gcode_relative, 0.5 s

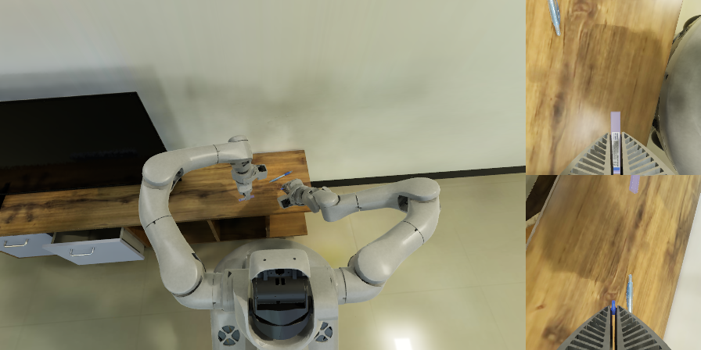R 505 -71 73, 58 28 -77, 68 35 64, 3. L 466 102 77, 0 0 -100, -96 -26 0, 9. Camera -138 27 1264, 52 0 -86, -4 -100 -2

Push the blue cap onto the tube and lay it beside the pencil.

T1 G91 G1 X0.2 Y5.7 Z13.2 A9.3 B-18.2 C-1.6 S0.0
T2 G91 G1 X-16.7 Y-28.4 Z24.2 A0.2 B0.0 C8.0 S3.9
